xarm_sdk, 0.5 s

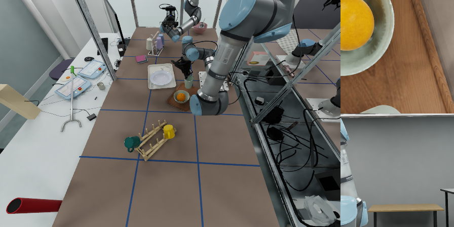R 424 -142 432, 1 100 5, 100 -1 0, 33. L 275 112 140, -6 5 -100, 67 -74 -8, 6. Camera 377 1048 914, 2 -57 -82, -100 -3 -1
right.set_servo_cartesian([424.0, -141.8, 431.6, 0.0, -87.2, -90.7])
right.set_gripper_position(315)
left.set_servo_cartesian([275.2, 112.0, 140.1, -175.4, 0.7, 42.2])
left.set_gripper_position(55)

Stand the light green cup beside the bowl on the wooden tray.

right.set_servo_cartesian([424.2, -142.0, 431.8, 0.4, -87.2, -91.1])
right.set_gripper_position(318)
left.set_servo_cartesian([269.8, 117.8, 140.1, -174.1, 0.0, 43.8])
left.set_gripper_position(3)
